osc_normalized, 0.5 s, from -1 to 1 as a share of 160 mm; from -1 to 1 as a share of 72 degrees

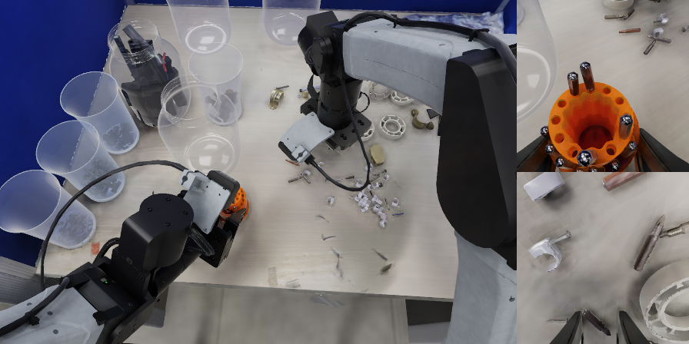R 390 -101 14, 5 -8 -100, 74 67 -1, 23. L 244 77 42, 71 -40 -57, -49 -87 0, 53. Camera 51 4 564, 44 4 -90, 5 -100 -2

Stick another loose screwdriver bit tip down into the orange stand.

[0.005, 0.003, 0.000, -0.001, 0.005, 0.000, 0.99, 0.000, 0.000, 0.000, 0.000, 0.000, 0.000, 0.13]
